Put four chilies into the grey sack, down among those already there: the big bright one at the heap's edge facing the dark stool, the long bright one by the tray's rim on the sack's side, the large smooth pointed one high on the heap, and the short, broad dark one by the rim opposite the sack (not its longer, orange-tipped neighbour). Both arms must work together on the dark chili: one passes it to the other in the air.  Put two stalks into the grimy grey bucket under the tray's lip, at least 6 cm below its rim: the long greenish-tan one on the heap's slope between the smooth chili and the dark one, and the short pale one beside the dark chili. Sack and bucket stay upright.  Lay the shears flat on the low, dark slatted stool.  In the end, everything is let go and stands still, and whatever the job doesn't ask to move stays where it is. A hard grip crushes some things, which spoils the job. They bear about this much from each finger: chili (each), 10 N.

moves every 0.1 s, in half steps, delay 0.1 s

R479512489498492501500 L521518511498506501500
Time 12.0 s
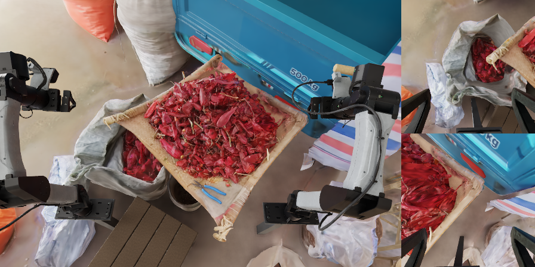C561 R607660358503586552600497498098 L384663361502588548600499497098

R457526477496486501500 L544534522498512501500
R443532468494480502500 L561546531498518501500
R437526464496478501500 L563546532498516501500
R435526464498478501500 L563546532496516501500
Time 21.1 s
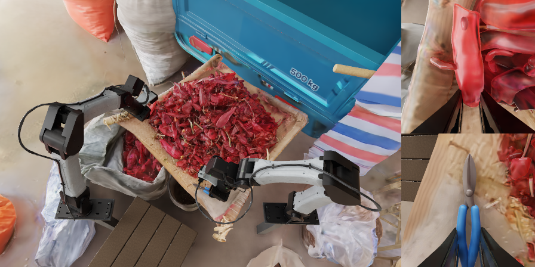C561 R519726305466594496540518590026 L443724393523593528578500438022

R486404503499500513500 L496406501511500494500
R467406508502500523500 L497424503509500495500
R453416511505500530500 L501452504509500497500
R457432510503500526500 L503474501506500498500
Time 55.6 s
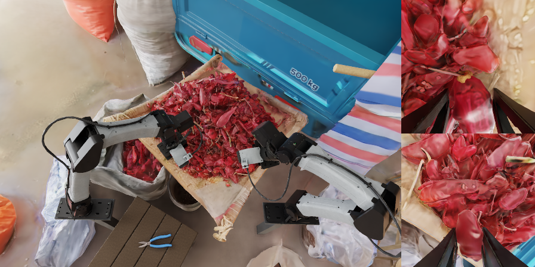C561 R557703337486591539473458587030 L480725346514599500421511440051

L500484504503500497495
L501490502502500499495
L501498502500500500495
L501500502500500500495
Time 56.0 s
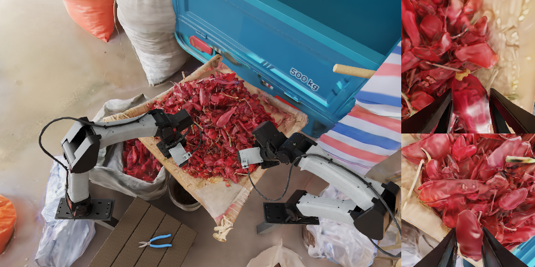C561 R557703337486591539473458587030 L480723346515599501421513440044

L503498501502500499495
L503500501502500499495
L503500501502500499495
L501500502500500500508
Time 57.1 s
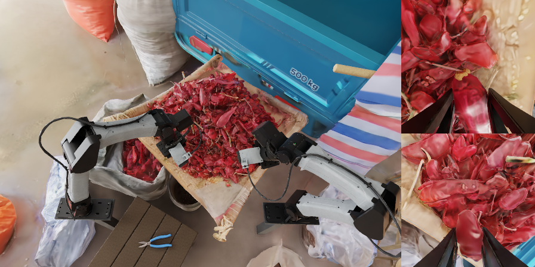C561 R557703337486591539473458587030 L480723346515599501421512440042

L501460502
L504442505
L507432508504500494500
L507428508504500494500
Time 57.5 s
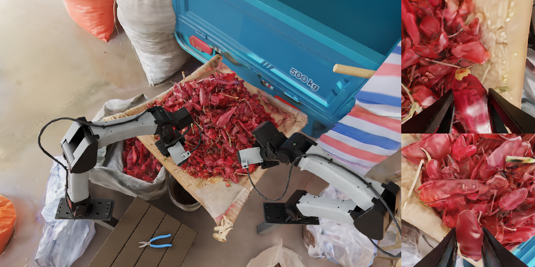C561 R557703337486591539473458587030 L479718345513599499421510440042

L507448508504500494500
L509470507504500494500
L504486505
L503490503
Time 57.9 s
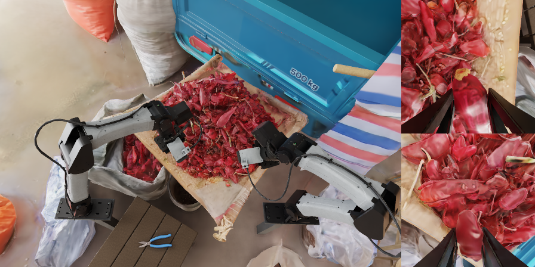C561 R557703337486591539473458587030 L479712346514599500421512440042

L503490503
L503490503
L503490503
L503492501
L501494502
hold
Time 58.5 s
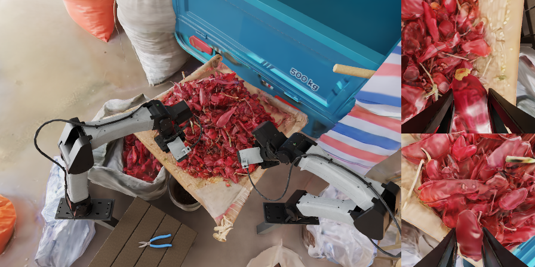C561 R557703337486591539473458587030 L480711346515599501421513440042

hold
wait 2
R478496498503492503500 L483494506497490499500
R457490495507484508500 L466490513494480500500
R433484491513474512500 L446484520491468499500
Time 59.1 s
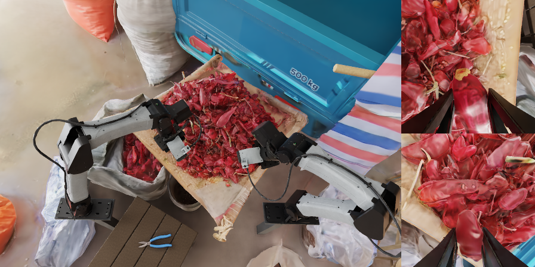C561 R556702337484590540472457586030 L478709348516599502423513438042

R416482487514468514500 L435486520487460499500
R436486488511474511500 L448498509485466499500
R434490488510472509500 L446504505480464499500
R423490488512468510500 L440506505478460498500
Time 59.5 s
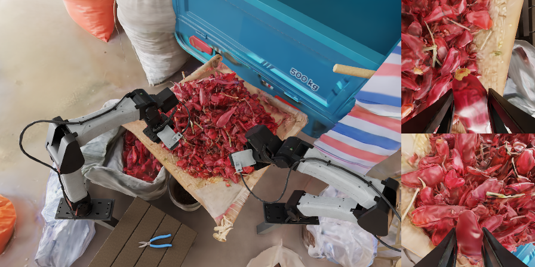C561 R545699337471585545465447577030 L469704354518598503435514425042

R438496487509474507500 L451510499478466499500
R437500485508474505500 L448504502480464497500
R426500485510470509500 L442504505478460498500
R441504486507474506500 L453508500480466497500
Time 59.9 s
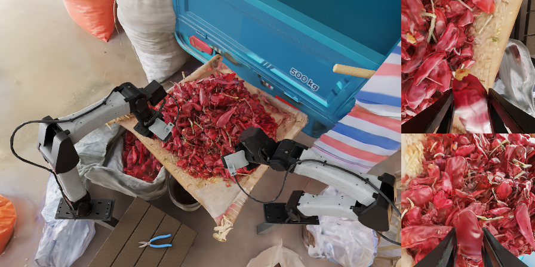C561 R533696336459578546459438568030 L458702357518598500450509414042

R445510484506472504500 L451506506482464496500
R434510484508470505500 L445506506477460496500
R446516482505474502500 L457508499480468497500
R449522478504474500500 L453506505481464494500
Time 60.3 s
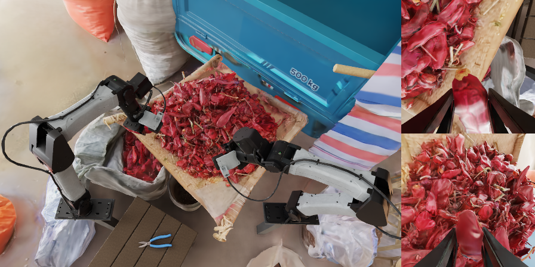C561 R523694336449573545456432559030 L448700362520598499468505405042

R439520480508472505500 L448502509480462492500
R453524481505476502500 L458506503481468494500
R457534477504474499500 L454504509480466492500
R449530478506472500500 L451502512479462491500
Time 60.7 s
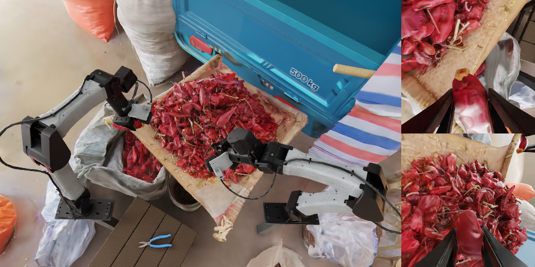C561 R515693336440567544455426550030 L440699364522598497484500401042

R457530477504476499500 L463502510484468491500
R457532476503476497500 L460498519486466490500
R451528478505474502500 L455494521485462489500
R459528477504478500500 L465496520488468490500
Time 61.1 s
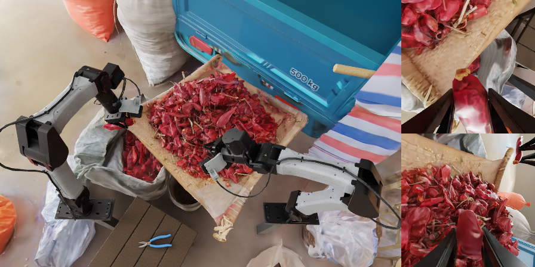C561 R507693336432561541454422542030 L429697367525597495502495400042

R461530476504476499500 L460504524485466489500
R457530476504476500500 L454506526482464487500
R464532477502478499500 L464510524483468489500
R463532475504478499500 L460520530481466488500
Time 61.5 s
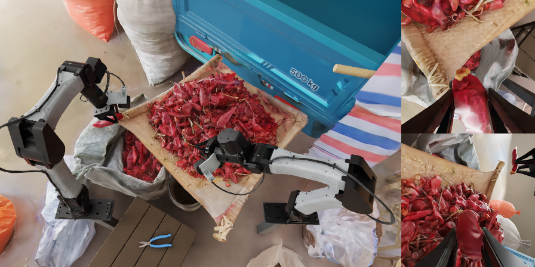C561 R501693335427557537454418535030 L419695372529596499521492402042

R459526475504478500500 L454526532478464487500
R466528477504480499500 L461528527480468486500
R466526477504480499500 L458532531480466486500
R460520479505480502500 L457534533478466482500
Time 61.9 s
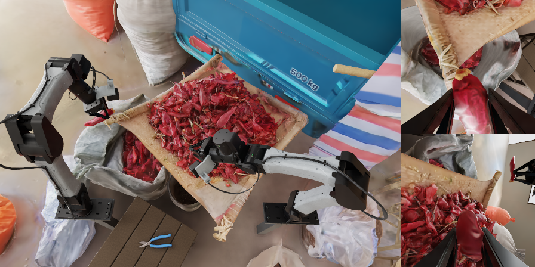C561 R496694335423554533453416528030 L410696376533594498535486408042

R464518479503482501500 L464534530479468484500
R466518478503482501500 L461546532479468484500
R462510478504480505500 L461552534478466482500
R463506480504482505500 L465552532478468482500
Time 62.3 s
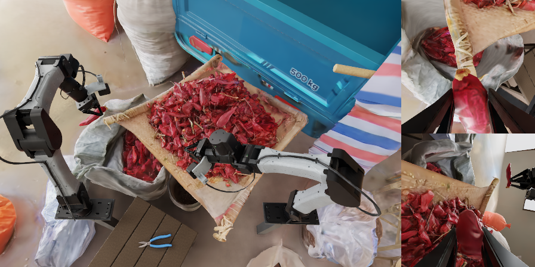C561 R491696334419551530454414523030 L401699381538593499549479416042

R464510479503482503500 L466564530478468481500
R463504482504484505500 L469574531480468480500
R463500482504484505500 L473576529480468480500
R467500480503484503500 L479588525480468480500
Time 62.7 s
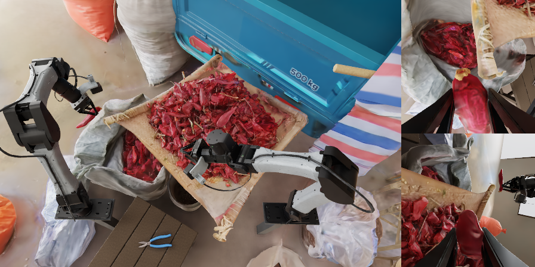C561 R488697334417549526455413519030 L392707385544590498560469426042

R467500480504484505500 L487596518478470481500
R465500481504486505500 L491608510475470477500
R474504482503488503500 L501592497473476480500
R476504481503488501500 L507596491473478480500
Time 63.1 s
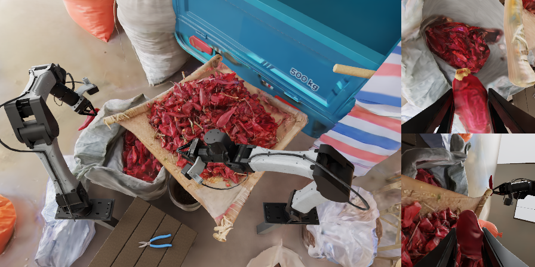C561 R485697333415547523456412516030 L388718389548588500568463437042

R474502482503488503500 L512600491478476481500
R472502483503488503500 L511616489475474477500
R477504483503490503500 L513600482473478480500
R477504483503490501500 L519598478473478480500
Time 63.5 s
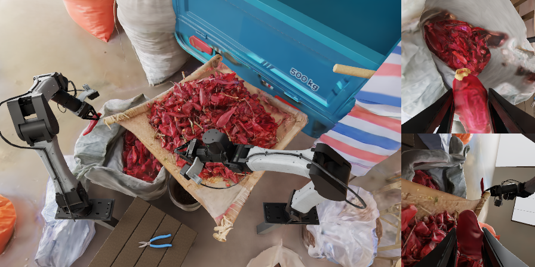C561 R483697333414546522456411513030 L387729389552585500571456445042

R477502483501490502500 L525600480478478481500
R474504482501490504500 L527614475475476479500
R478504482501490502500 L527598469473480480500
R480504482501490502500 L534594464474478482500
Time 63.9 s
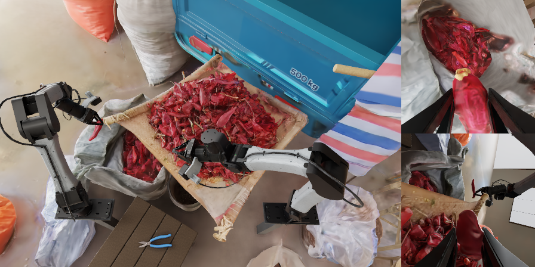C561 R481696333413544521457410512030 L388741389556583501574451453042

R480504482503490501500 L539596466478478482500
R479504484503490501500 L547608461476476481500
R479504484503492501500 L546590457474482482500
R484502485501492502500 L552586451474482482500
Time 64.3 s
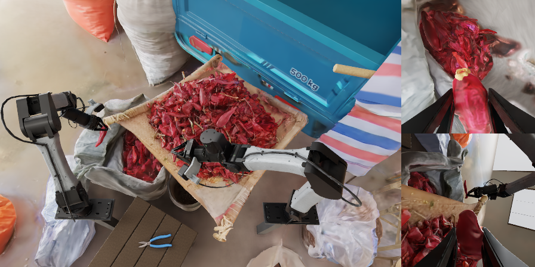C561 R480697333412544519457410510030 L390752387558581505576448462042

R486502484501494502500 L560586454479484484500
R486502484500494500500 L572598447477482483500
R486504486 L564582444472486483500
R489504489 L565580439472486483500
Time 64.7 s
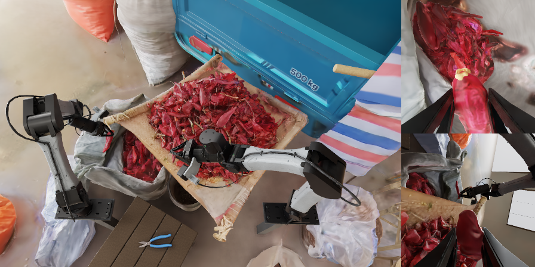C561 R479696332412543518458410509030 L395762385559580507577445468042

R495504493 L563584445477484485500
R496502495 L572594437475484484500
L563578434471488485500
L562576432473486485500
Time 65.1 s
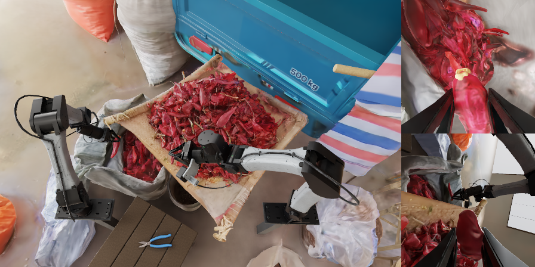C561 R478697331412544517457410509030 L402772382561579508578443474042

L561580441477486485500
L568592430475484484500
L560576426471488485500
L556576426470488483500
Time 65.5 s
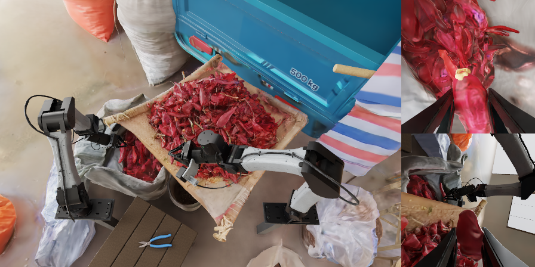C561 R478697331412544517457410509030 L408782379562578510578441480042

L551576436475488486500
L554582433475488486500
L550572428474490486500
L543562433475490486500
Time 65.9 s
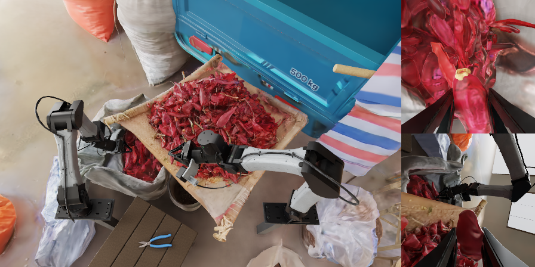C561 R478697331412544517457410509030 L412791377563577511577438485042

L536554437478492487500
L535550438478494487500
L533546441481496488500
L532540448483496489500
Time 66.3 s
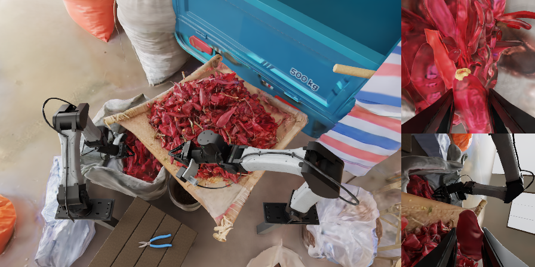C561 R478697331412544517457410509030 L414797375565575511576436490042

L529536453483496489500
L527536453483496489500
L527536453486498490500
L527534458488498490500
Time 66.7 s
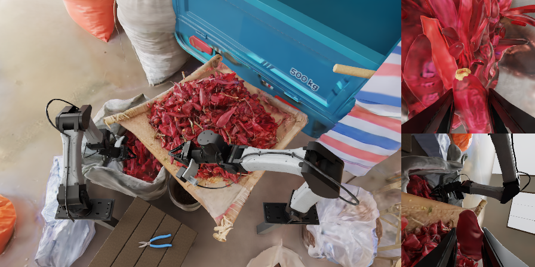C561 R478697331412544517457410509030 L415800373565575511576435492042

L525528459488498490522
L523524459486500492522
L521520460488500492511
L520520463488500492500
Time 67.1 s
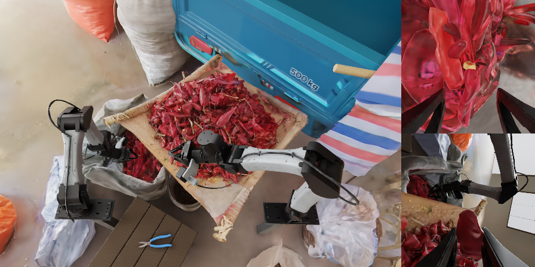C561 R478697331412544517457410509030 L416801373566574511575434493063

L520520461488500492500
L520520461488500492500
L516514464489500493500
L512506476492500496500
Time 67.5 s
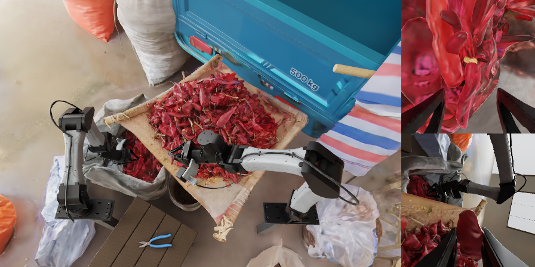C561 R478697331412544517457410509030 L418803370568573508573432495063

L505502485
L502502489
L501502491
L500502494
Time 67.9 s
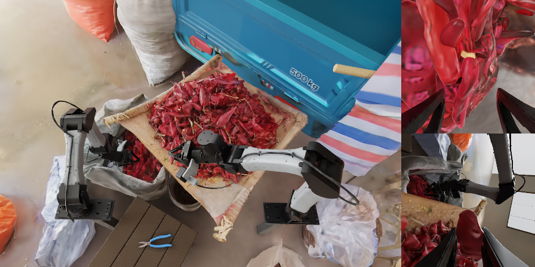C561 R478697331412544517457410509030 L419803368569572507573431497063

hold
hold
hold
L483476500
L465452498501502502500
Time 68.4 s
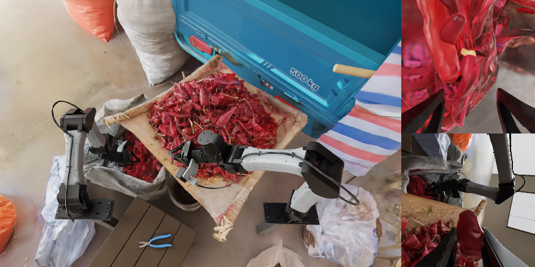C561 R478697331412544517457410509030 L419803367569572506573431498063

L464406511507508502500
L461366549520512501500
L454346564530514501500
L446346554533512498500
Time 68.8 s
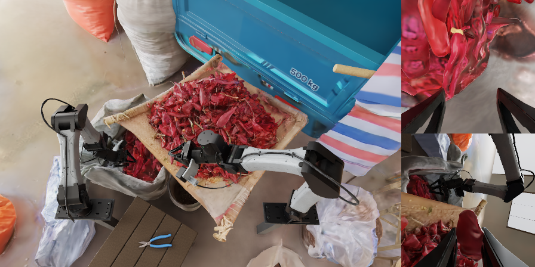C561 R478697331412544517457410509030 L414787366570572501572430499063

L433354527533508496500
L430358513532508494500
L434358501533506492500
L438358495535506491500
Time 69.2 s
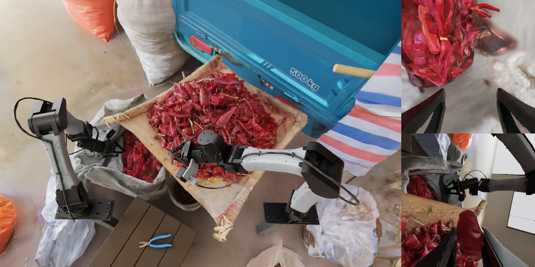C561 R478697331412544517457410509030 L405765366573569505569428494063

L456356480535502491500
L471358468533500492500
L498358460528498494500
L515360460523498493500
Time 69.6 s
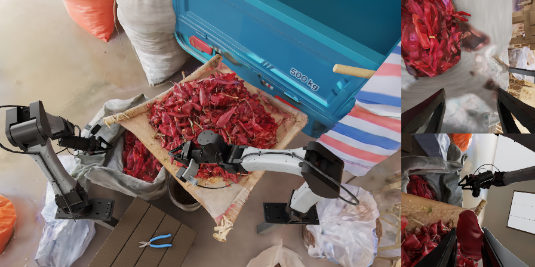C561 R478697331412544517457410509030 L400744359577563512564424490063

L538366460519498493500
L553374463515498494500
L575384466506500493495
L592392466499504492495
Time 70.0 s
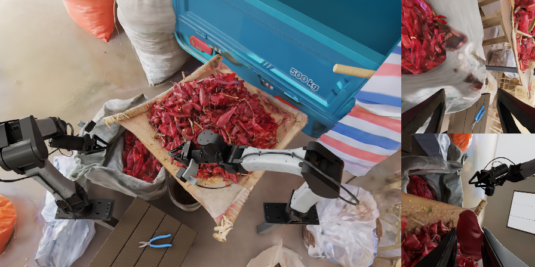C561 R478697331412544517457410509030 L408724352578561516563424484061

L592414472493504492495
L583432477488502492495
L576442480484500491500
L552456485486498492500
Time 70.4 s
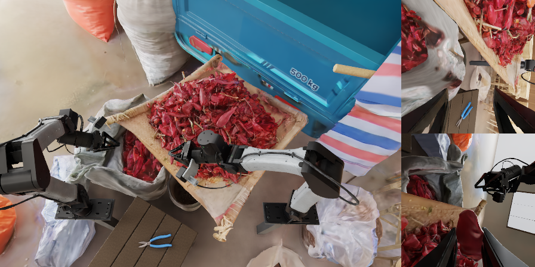C561 R478697331412544517457410509030 L423713347581559508559421483054

L552456491489498493500
L562454494491502493500
L574446494493504492500
L555450499495500493500
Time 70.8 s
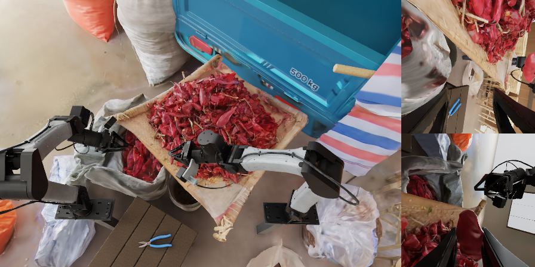C561 R478697331412544517457410509030 L434709344582557500557419486054

L556444501493500494495
L565440502495502493495
L577436501495504493500
L556444502495500493500
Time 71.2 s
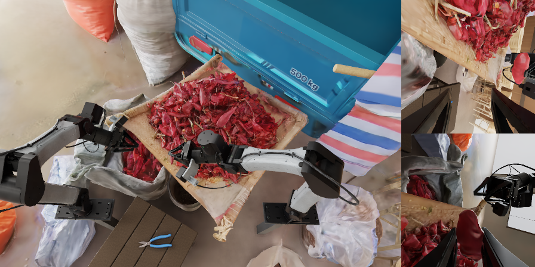C561 R478697331412544517457410509030 L445705343583555494554417487050

L556444502495500493500
L565442502495502493500
L570438499495504491500
L556448502493500494500
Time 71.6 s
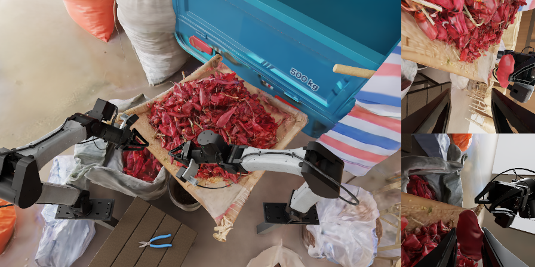C561 R478697331412544517457410509030 L455699341584552488551415487050

L548460503492500496500
L542462504494500496500
L539462507
L531464508500498496500
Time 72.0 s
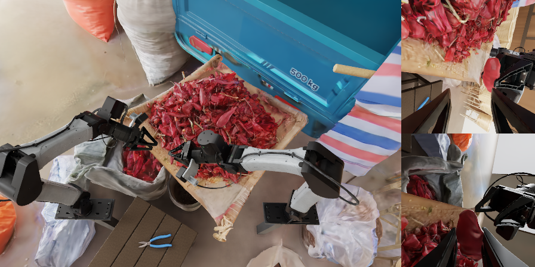C561 R478697331412544517457410509030 L462696340585550484550414492050

L527466509
L522470509503498497500
L521470509
L521470511506500498500
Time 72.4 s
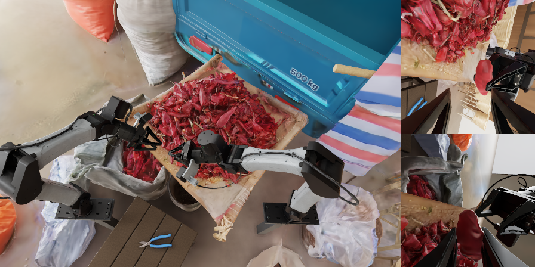C561 R478697331412544517457410509030 L466695339585549482549413493050

L521470511506500498500
L518470513507500497500
L511474513507498497500
L507474514507498497500
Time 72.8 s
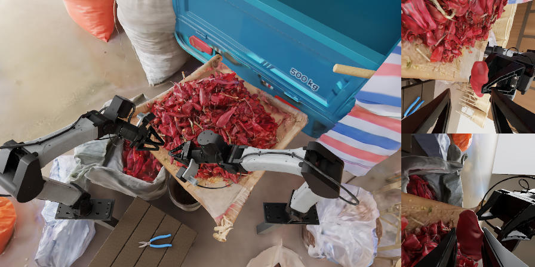C561 R478697331412544517457410509030 L468694339585549480549413494050

L507476514507498497500
L507476512509498497500
L505476513509498497500
L503480509507498497500
